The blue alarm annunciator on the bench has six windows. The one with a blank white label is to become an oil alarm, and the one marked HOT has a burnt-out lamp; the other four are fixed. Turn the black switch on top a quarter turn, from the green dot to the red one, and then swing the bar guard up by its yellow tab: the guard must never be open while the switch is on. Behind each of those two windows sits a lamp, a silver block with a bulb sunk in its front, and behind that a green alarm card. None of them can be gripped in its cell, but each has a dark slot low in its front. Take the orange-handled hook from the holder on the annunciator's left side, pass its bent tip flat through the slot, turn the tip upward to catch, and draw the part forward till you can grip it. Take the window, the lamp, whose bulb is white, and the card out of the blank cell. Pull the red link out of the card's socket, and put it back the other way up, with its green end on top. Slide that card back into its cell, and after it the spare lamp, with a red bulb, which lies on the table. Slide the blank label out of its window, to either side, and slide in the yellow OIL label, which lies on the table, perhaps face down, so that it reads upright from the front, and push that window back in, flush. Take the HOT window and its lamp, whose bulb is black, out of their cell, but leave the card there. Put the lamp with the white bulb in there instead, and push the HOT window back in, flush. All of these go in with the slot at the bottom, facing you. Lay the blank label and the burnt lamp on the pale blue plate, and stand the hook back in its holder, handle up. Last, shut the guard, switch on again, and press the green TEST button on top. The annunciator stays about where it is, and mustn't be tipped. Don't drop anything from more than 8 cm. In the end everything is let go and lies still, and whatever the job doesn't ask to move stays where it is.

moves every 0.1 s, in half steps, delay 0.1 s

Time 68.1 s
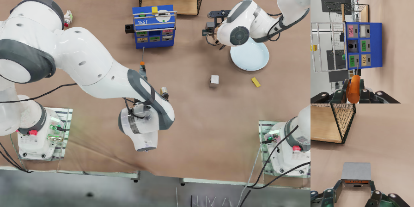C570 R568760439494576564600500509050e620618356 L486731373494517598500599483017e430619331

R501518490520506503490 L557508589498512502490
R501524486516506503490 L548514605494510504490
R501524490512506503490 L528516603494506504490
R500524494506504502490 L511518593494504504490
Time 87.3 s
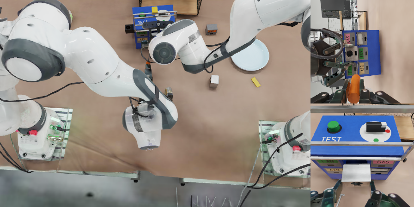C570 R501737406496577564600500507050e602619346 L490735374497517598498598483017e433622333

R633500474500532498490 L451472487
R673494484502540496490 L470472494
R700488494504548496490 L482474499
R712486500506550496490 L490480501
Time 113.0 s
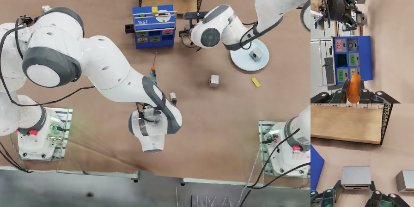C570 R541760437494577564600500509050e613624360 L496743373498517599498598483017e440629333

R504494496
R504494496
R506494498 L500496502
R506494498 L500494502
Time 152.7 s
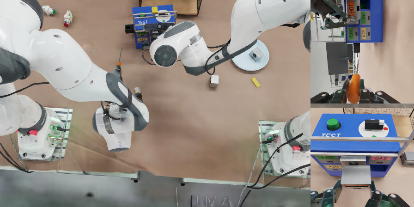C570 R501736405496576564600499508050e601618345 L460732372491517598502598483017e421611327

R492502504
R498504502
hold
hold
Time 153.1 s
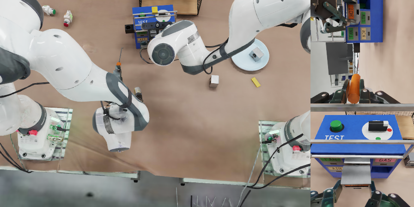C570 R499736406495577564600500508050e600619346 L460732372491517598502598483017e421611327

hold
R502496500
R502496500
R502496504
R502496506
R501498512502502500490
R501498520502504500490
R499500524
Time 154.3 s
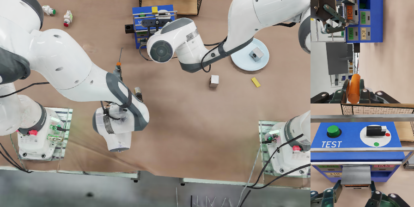C570 R499736409497576565600499505050e600620346 L460732372491517598502598483017e421611327

R497506512
R498506508
R500506506
R500504504
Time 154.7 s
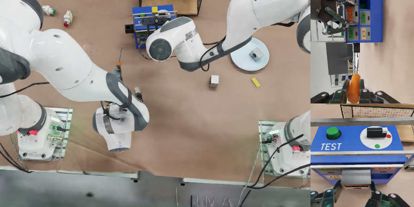C570 R499736410498576565600499505050e600621347 L460732372491517598502598483017e421611327

R500504502
hold
hold
hold
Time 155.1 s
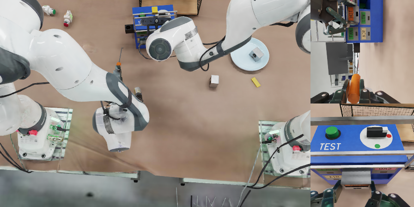C570 R499736411498576565600499504050e599622348 L460732372491517598502598483017e421611327

hold
R500498502
R498498504
R498498508
R499498510
R499498516
R499498522
R499500522
R499500524
R502500526
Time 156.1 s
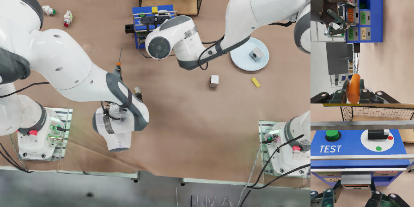C570 R498737413498576565600499504050e599622348 L460732372491517598502598483017e421611327

R501500518
R503500512
R502498508
R502500504
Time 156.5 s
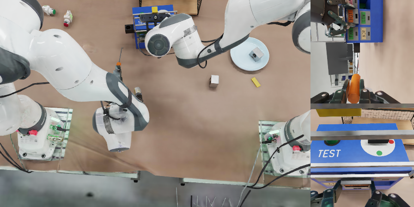C570 R498737415498576565600499504050e599623349 L460732372491517598502598483017e421611327

R502500504
R502500504
R502500504
R502500504
R502498504500500502519
R502498504500500502519
R502500502500500500519
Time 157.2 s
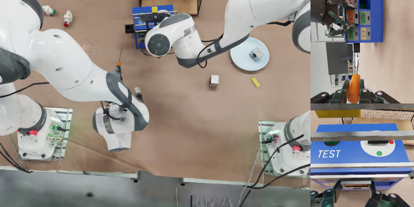C570 R498737415498576565600499504053e599623349 L460732372491517598502598483017e421611327

R502500500500498500514
R498500494
R493500488
R493500488
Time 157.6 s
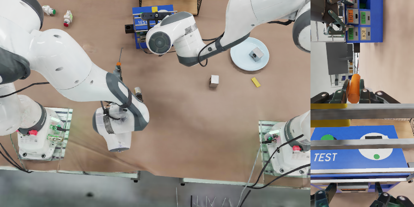C570 R499736417498576565600499504069e599623349 L460732372491517598502598483017e421611327

R495500490
R498500492
R500502496
hold
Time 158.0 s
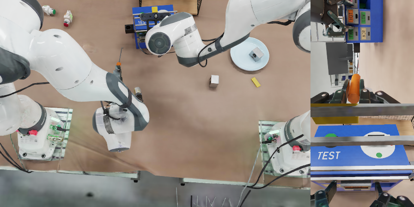C570 R498736416497576564600500504069e599623349 L460732372491517598502598483017e421611327

hold
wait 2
R504500492
R503500484
R504500470
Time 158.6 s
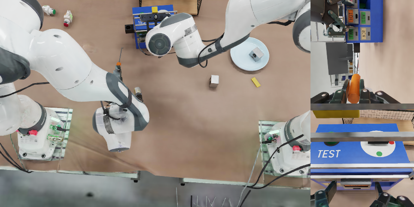C570 R498737415497576564600499505069e599623349 L460732372491517598502598483017e421611327

R506498460
R508494461504502502500
R510490467506504504500
R513482483516502505500
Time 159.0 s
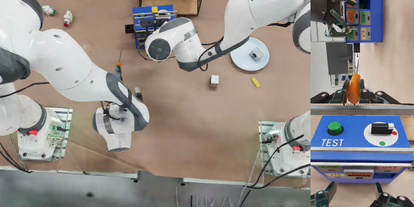C570 R497739410497577564600499507069e598623348 L460732372491517598502598483017e421611327

R514474495526502504500
R516472503530500504460
R518472507530502502460
R519472509522504503460
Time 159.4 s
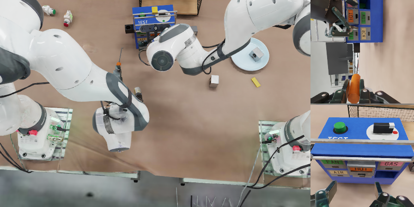C570 R497739408493571571599500510061e598622347 L460732372491517598502598483017e421611327

R517474513516506501462
R515474517510506501476
R515474519508506502488
R513476517508506502500
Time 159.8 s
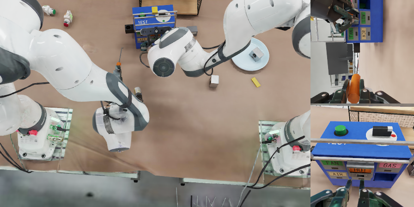C570 R498738409493567574599499510015e597622346 L460732372491517598502598483017e421611327

R511478513506506502500
R509480512506504504500
R509480510506504504500
R509480510506506504500
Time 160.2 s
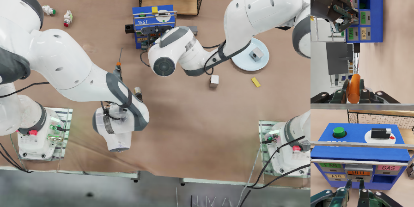C570 R498738410493566575599499511015e597622346 L460732372491517598502598483017e421611327

R508480508504506504500
R508480506504506502500
R508482506504504502500
R508488502
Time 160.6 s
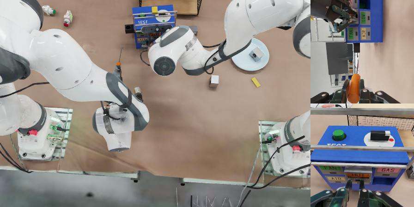C570 R498736411493565575600500510015e597621345 L460732372491517598502598483017e421611327

R508494498
R506500496
R504502496
hold
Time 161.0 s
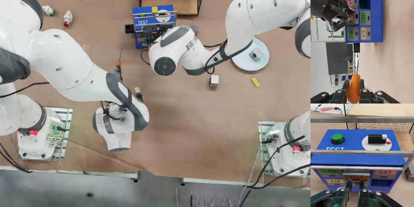C570 R499735411493564576600500508015e598620344 L460732372491517598502598483017e421611327

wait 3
R498500502
R498500504
R498500508
R497502512
R495500516
R493500520
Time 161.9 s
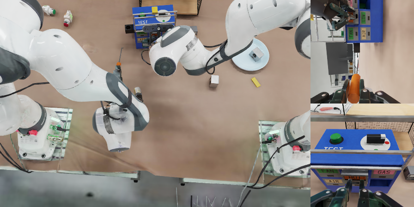C570 R500735412494564577600500508015e598620344 L460732372491517598502598483017e421611327

R489500525
R488500527
R485500525
R484502527
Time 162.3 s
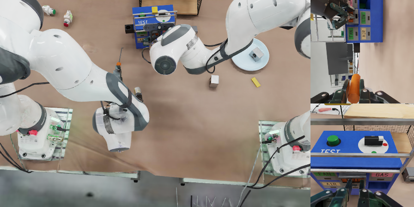C570 R500735413495564577600500507015e598620345 L460732372491517598502598483017e421611327

R484502529
R482502533
R482502537
R482502539
R482502541
R482504539
R482506537
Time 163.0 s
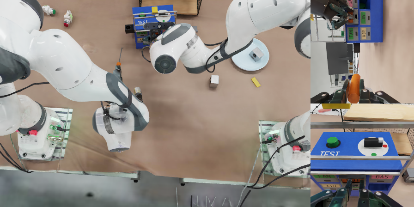C570 R500735414495564577600500507015e598620345 L460732372491517598502598483017e421611327

R482506533
R482510527
R481512523
R481512519
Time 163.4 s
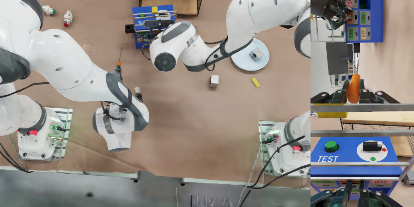C570 R501734417495563577600500506015e598621345 L460732372491517598502598483017e421611327

R481512517
R485510517
R500500500500500500500
hold
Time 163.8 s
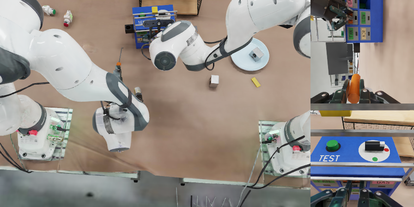C570 R500734417494564577600500508015e598621345 L460732372491517598502598483017e421611327

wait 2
R500500492 L514504503
R499498486 L526506504
R502488468498500500500 L569516510500506502490
R509480451494500498500 L605526516500510504490
R533452442486500499540 L648538525500514506490
R563426440478502495540 L672548534502514508490
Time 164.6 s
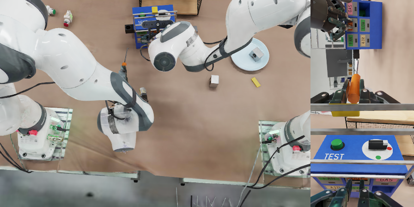C570 R498733414493565576600501508016e599620345 L468733372494518598503598482017e424614329

R588410457474500496540 L683552545503512510490
R603402472474500496540 L685556553505510510490
R593428485482500497533 L664550565504506508490
R575458488488500499522 L643542574504504506490
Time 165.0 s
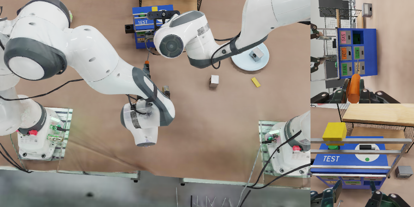C570 R506722411494574567600500508057e607612339 L492739379498519598500598481017e434623335

R549486479492500498510 L601526580504504506490
R528504472492500498500 L571514584504506506490
R514508473492500498500 L543506584502508506490
R511504475494500500500 L527502583500508506490
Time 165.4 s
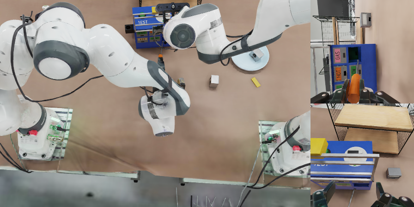C570 R512718412495575566600500508073e612608335 L505744390496517598500599483017e441633339

R509500477 L519502581500508504490
R509500479 L517502577500508504490
R511498483 L516502565500508504490
R509494489 L517504553500508506490
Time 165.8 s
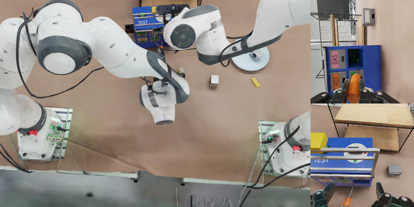C570 R512719410495576564600500508073e613608335 L505745401496517599501599483017e440634343

R508494494 L516504537500508506490
R504496498 L518504527500508506490
L517504519498508506490
L517504517498508506490
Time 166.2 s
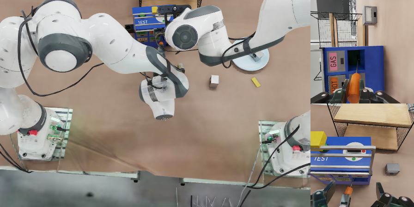C570 R514718408495576564600500508073e613607333 L505745406497517599501599483017e440634345

R498502502 L517504515498508506490
R498502502 L517502515500508506490
R496502502 L517502513500508506490
R496502500 L517502513500508506490
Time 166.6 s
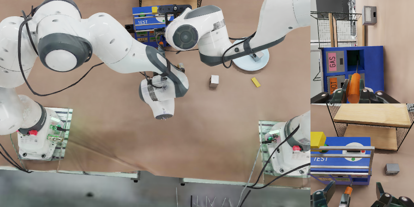C570 R514718409495576564600500508073e614606333 L505745406497517599500599483017e440634345

R496502500 L515502509500506504490
R496502500 L512500505
R496502500 L510498499
R496502500 L508498498
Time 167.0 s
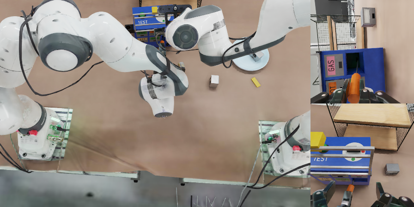C570 R514718409495576564600500508073e614606333 L506746408499517599498599483017e440634346

R496502500 L504498496
R496502500 L502500496
R498502502
R498502502
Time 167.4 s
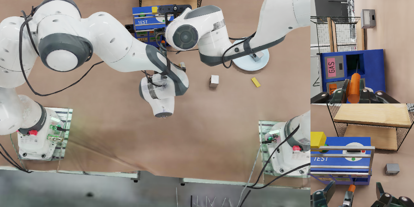C570 R514718408495576564600500508073e614606333 L507746408500517599498599483017e440634345

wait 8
L498498500500496500490
L498498502500494500490
L496500502500490502490
L494500502500492502490
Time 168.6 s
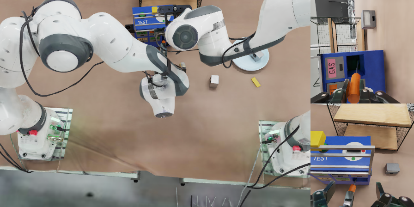C570 R514718408495577564600500508073e614607333 L507745408500517599498599483017e440634345

L492502500500492502490
L490502499500494504490
L490500497500494504490
L492498496500496504490
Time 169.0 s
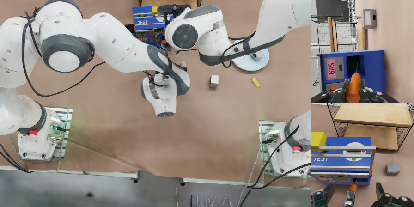C570 R513718409495577564600500508073e613607333 L507746408498516599498599484017e441635345

L496498498
hold
hold
hold
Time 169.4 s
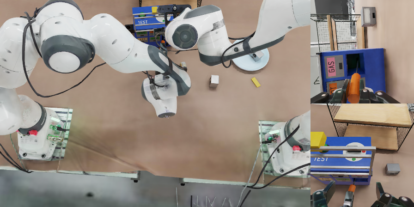C570 R513718409495577564600500508073e613607333 L506746408496516599497599484017e441635345

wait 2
L498500502
L498500506
L498500508
L499500510
L499502512
L499502514
L501502516
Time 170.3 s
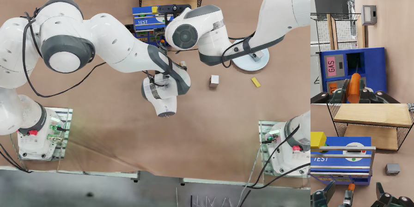C570 R513718409495577564600500508073e613607333 L506745409495516599497599484017e441636345

L501504514
L503504512
L503504512
L503504510
L503504510
L503504510
L503504510
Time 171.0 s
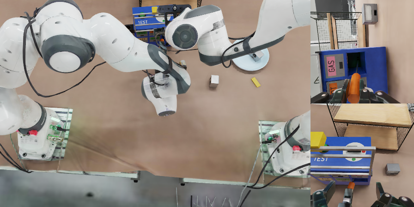C570 R513718409495577564600500508073e613607333 L506745410495516599497599484017e441636346

L502504508
L502504504
hold
L504502496
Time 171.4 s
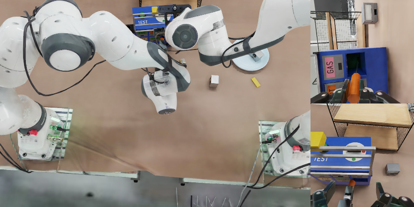C570 R513718409495577564600500508073e613607333 L506746412495516599497599484017e440636346

L504502494
L504500494
L504500494
L502500494
L502500494
L502500494
L502500494
L500500496
hold
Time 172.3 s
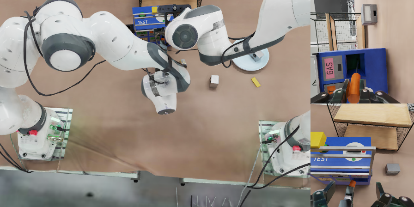C570 R513718409495577564600500508073e613607333 L506746411496516599497599484017e441636346

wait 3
L498500500499498490490
L498502500499496480490
L498506498497494454490
L498508500496492430490
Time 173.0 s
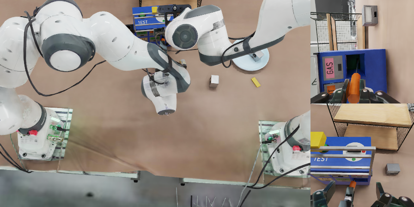C570 R513718409495577564600500508073e613607333 L506746411496516599502599484017e441636346

L498512500495490406490
L496512502494490390490
L494514504493490380490
L494512504493490378490
